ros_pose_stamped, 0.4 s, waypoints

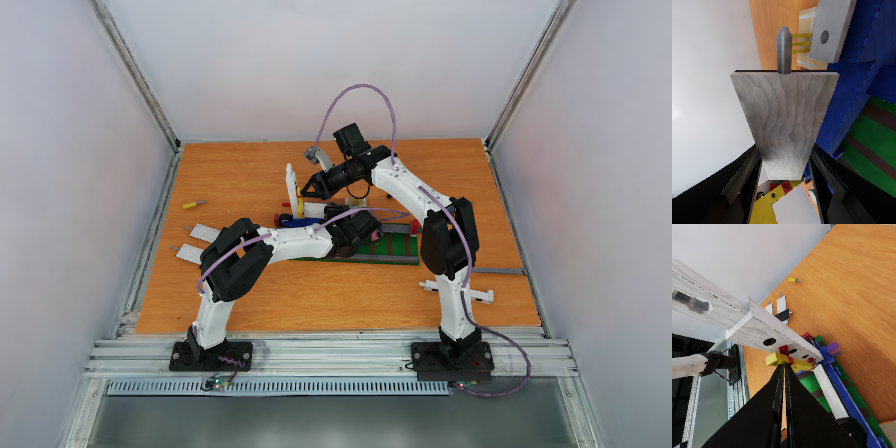R 377 69 203, -3 82 -57, 76 -36 -55, 0. L 375 2 108, 85 21 -48, -50 6 -86, 45. Camera -173 -9 944, 52 0 -85, 0 -100 0
right_pose: {position: {x: 0.3767, y: 0.0690, z: 0.2035}, orientation: {x: -0.803, y: -0.373, z: -0.183, w: 0.428}}
right_gripper: {position: 0.0000}
left_pose: {position: {x: 0.3750, y: 0.0025, z: 0.1083}, orientation: {x: -0.626, y: 0.591, z: -0.275, w: 0.428}}
left_gripper: {position: 0.0453}

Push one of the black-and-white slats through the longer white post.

right_pose: {position: {x: 0.3760, y: 0.0699, z: 0.2035}, orientation: {x: -0.801, y: -0.373, z: -0.185, w: 0.430}}
left_pose: {position: {x: 0.3748, y: 0.0007, z: 0.1082}, orientation: {x: -0.627, y: 0.591, z: -0.271, w: 0.428}}
left_gripper: {position: 0.0593}
